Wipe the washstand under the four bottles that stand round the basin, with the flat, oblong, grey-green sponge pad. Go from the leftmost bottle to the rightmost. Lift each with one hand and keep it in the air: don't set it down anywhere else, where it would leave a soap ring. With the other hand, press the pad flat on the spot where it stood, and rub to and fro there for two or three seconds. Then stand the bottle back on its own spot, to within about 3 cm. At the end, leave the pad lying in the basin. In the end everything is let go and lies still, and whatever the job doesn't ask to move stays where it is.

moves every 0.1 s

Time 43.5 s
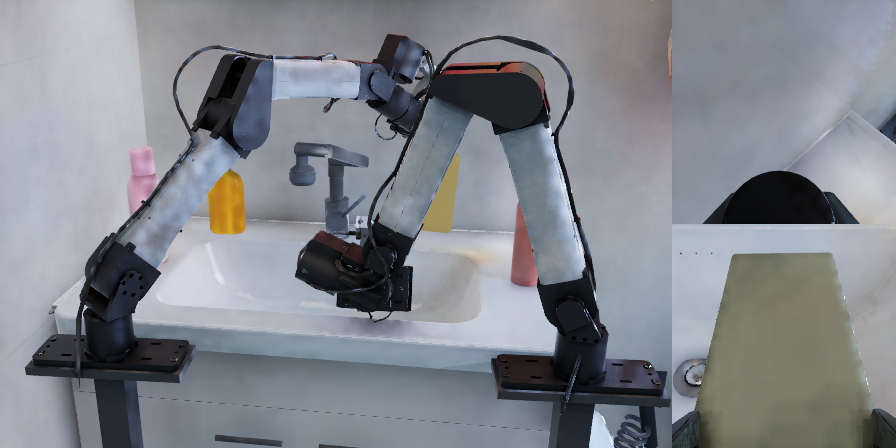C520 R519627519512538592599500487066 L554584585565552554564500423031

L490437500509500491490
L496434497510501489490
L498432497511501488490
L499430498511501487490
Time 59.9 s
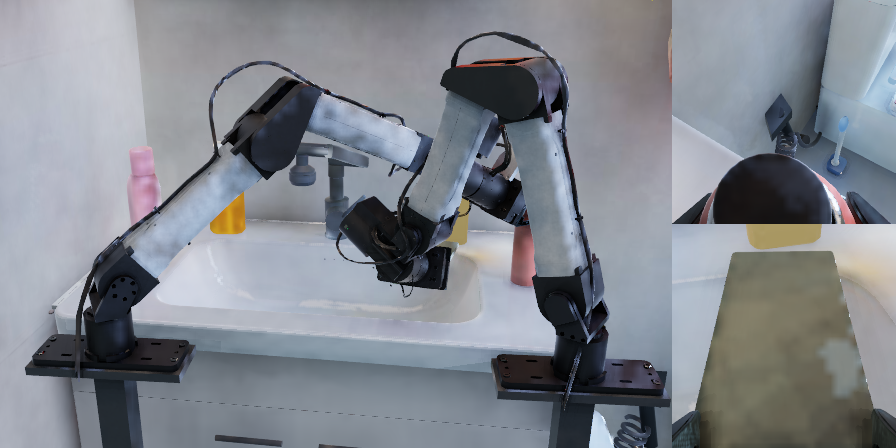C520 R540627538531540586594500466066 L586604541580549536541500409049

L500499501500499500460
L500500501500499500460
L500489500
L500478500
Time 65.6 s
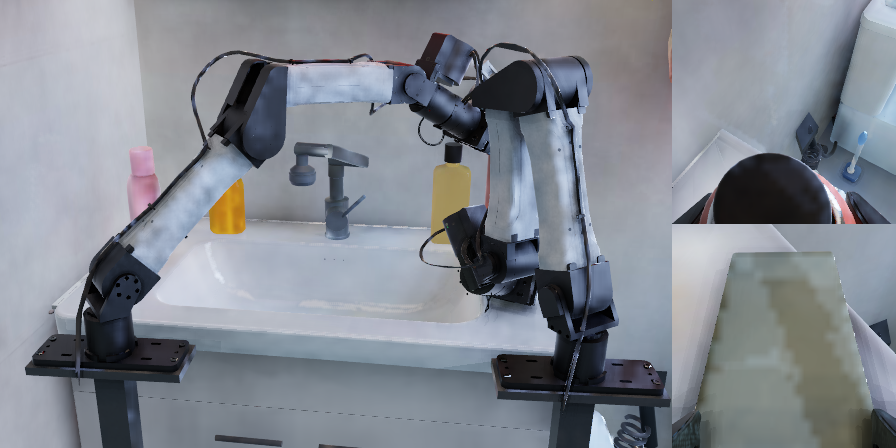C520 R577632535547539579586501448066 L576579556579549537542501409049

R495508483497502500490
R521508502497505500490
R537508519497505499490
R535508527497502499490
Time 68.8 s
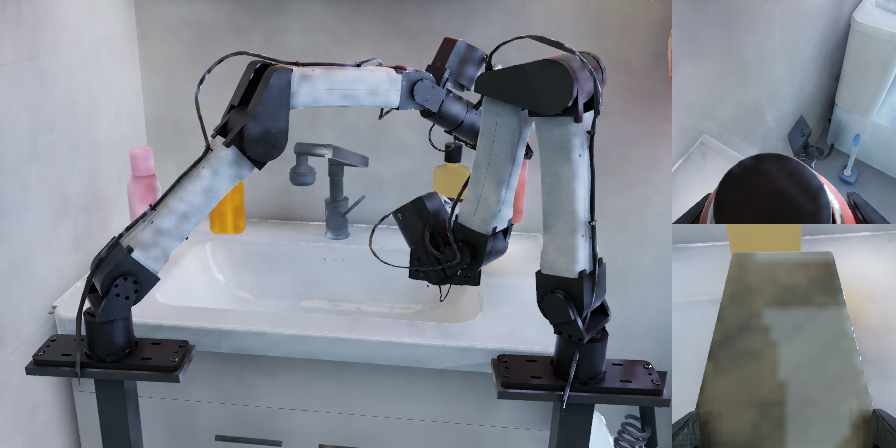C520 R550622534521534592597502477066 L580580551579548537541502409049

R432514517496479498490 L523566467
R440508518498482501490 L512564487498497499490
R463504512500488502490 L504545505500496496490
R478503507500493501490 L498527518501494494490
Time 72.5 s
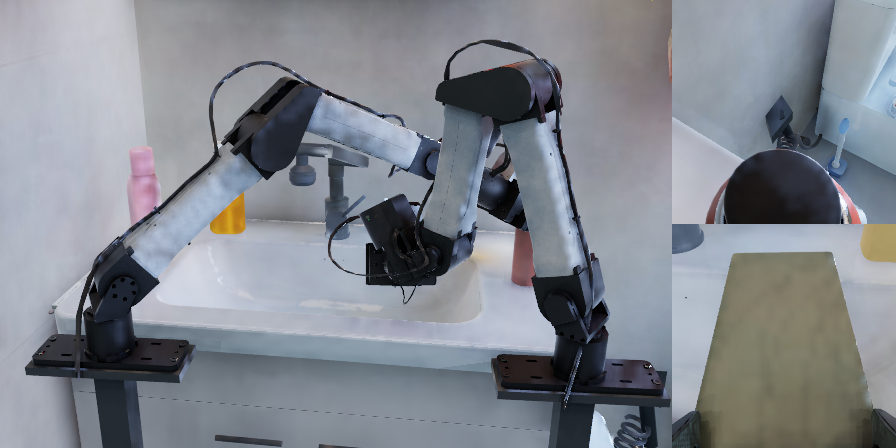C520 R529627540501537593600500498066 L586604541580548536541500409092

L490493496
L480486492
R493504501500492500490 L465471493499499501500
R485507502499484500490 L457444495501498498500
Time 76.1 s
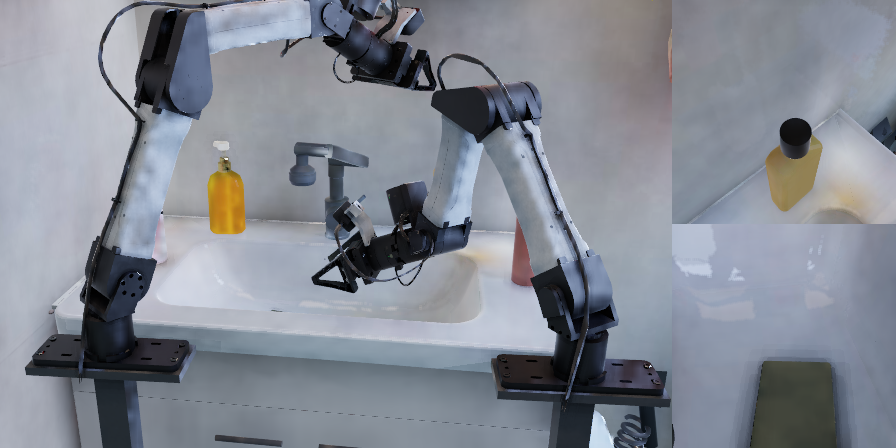C520 R497634549411538527529500596089 L536555570564550559568500426092

R501491500
R500491502 L501498500
R500494502 L501498499
hold
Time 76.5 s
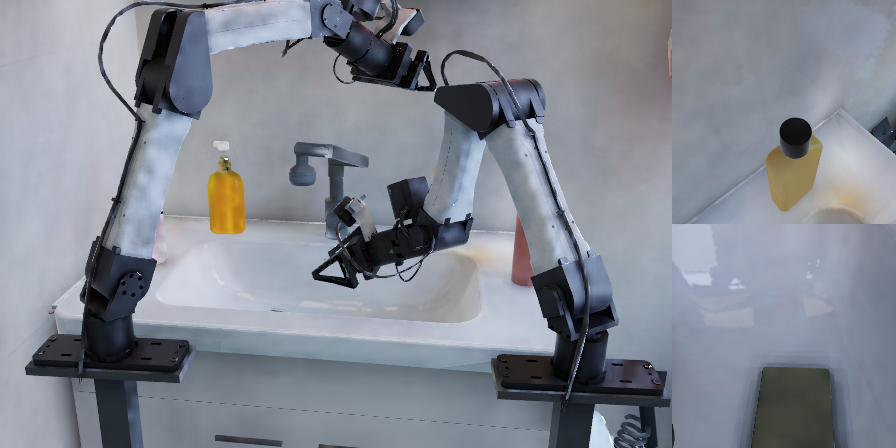C520 R497631549411537527529500596089 L536555570564549559568500426092

hold
hold
hold
hold
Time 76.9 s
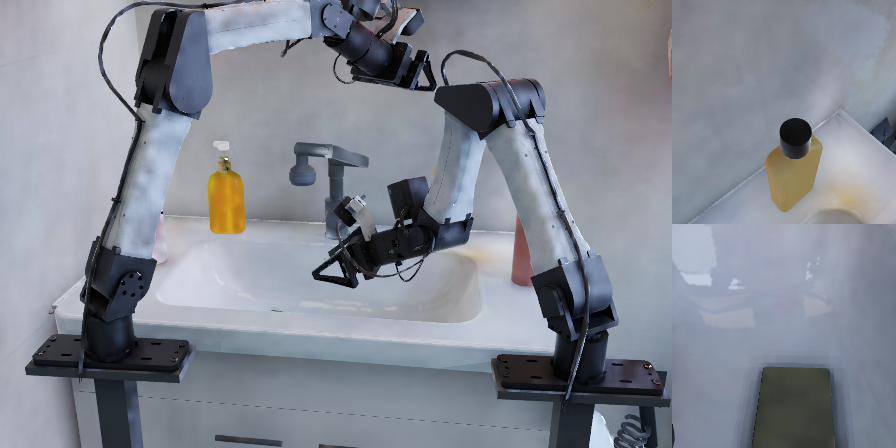C520 R497631549411537527529500596089 L536555570564549559568500426092

hold
hold
hold
hold
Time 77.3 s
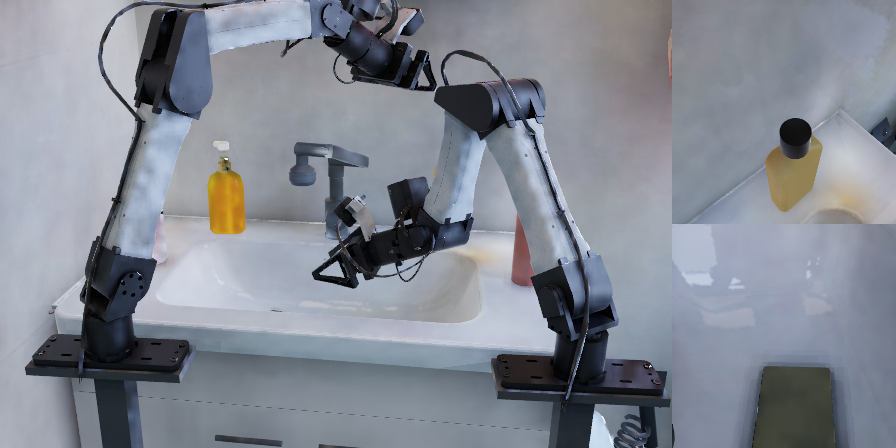C520 R497631549411537527529500596089 L536555570564549559568500426092

hold
hold
hold
hold
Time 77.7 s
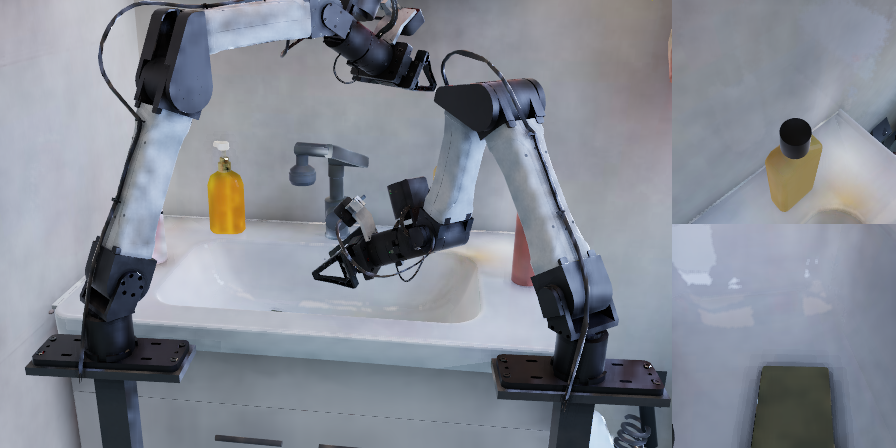C520 R497631549411537528530500595089 L536555570564549559568500426092

done
